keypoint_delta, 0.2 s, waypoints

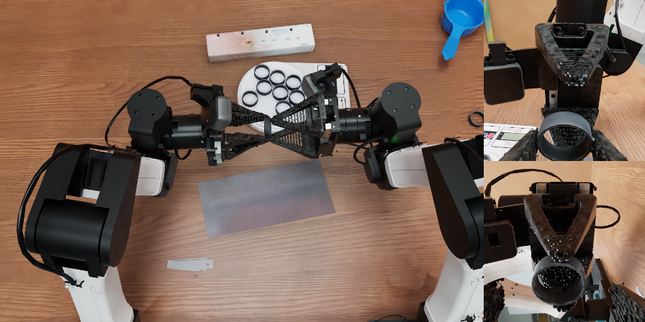R 41 729 311, -100 1 -5, 1 100 -2, 61. L 21 734 314, 100 0 4, 4 -3 -100, 30. Camera 901, -1 94 33, 100 1 0

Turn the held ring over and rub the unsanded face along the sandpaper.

R500497501499496505499505504 L499497502498502526501500465
